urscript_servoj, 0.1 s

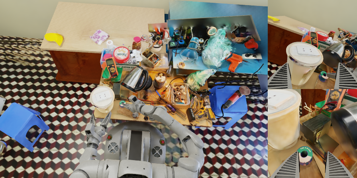R joints -40 -31 -50 -115 58 -61 -19, 524 98 95, 48 53 -70, 75 -66 1, 69. L joints 142 -18 -9 -168 -17 31 -12, 356 252 242, 93 -2 -35, 10 -94 33, 119. Camera -15 20 1403, 45 2 -89, 8 -100 2
servoj([-0.6988, -0.5457, -0.8655, -2.0128, 1.0116, -1.0635, -0.3340]) # right
rq_move(108) # right
servoj([2.4812, -0.3076, -0.1537, -2.9351, -0.3019, 0.5359, -0.2099]) # left
rq_move(2) # left

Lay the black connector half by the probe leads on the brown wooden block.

servoj([-0.7720, -0.5851, -0.7878, -2.0735, 1.0665, -1.0817, -0.4110]) # right
rq_move(122) # right
